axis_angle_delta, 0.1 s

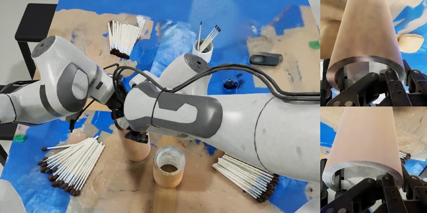R 309 87 211, -8 49 -87, -99 -14 2, 15. L 391 89 208, 6 -49 -87, 99 11 0, 15. Camera -60 -23 993, 51 3 -86, 5 -100 0

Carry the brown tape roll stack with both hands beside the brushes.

right position: 0.4 -0.1 -1.1; rotation: -0.27 -0.55 -0.79 2.5; gripper: 0.1
left position: 0.2 0.1 -0.8; rotation: 0.89 0.19 -0.41 0.9; gripper: 0.0
